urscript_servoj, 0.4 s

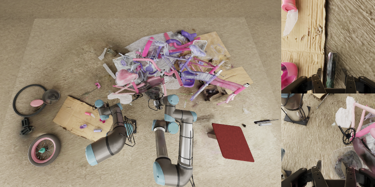R joints 81 -132 127 -88 -74 71, 249 -58 272, 9 26 -96, 97 17 14, 54. L joints 113 -93 144 -134 -83 136, 204 498 20, -14 6 -99, 91 -38 -16, 52. Camera 94 113 1248, 25 -3 -97, -3 -100 2
servoj([1.4132, -2.3003, 2.2149, -1.5367, -1.2941, 1.2346]) # right
rq_move(98) # right
servoj([1.9806, -1.6302, 2.5119, -2.3432, -1.4543, 2.3722]) # left
rq_move(104) # left

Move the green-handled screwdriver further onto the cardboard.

rq_move(97) # right
servoj([1.9813, -1.6300, 2.5120, -2.3432, -1.4543, 2.3731]) # left
rq_move(219) # left
